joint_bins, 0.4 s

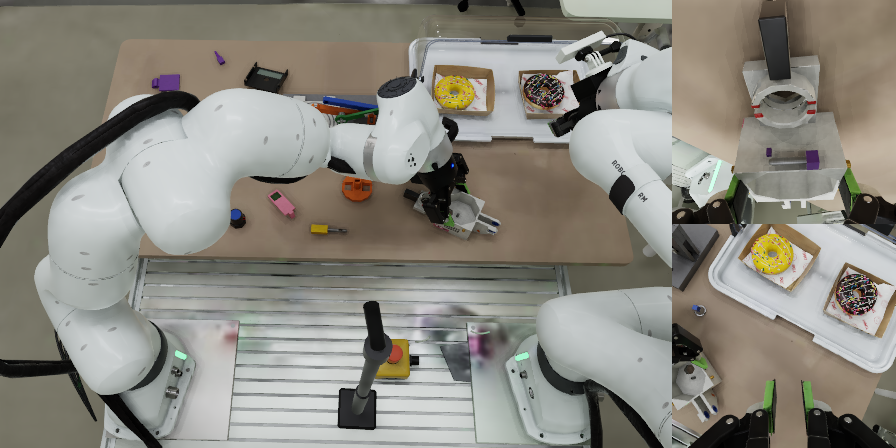R joints 5 -54 -4 -161 5 132 -28, 380 -383 230, 41 12 -90, 47 -88 9, 27. L joints -51 23 -8 -108 -38 144 -89, 292 -220 41, -23 -45 -86, 89 -45 1, 79. Camera -208 25 1051, 42 1 -91, 2 -100 0

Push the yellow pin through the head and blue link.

129 129 144 126 140 126 156 118 130 117 129 125 131 120 124 113
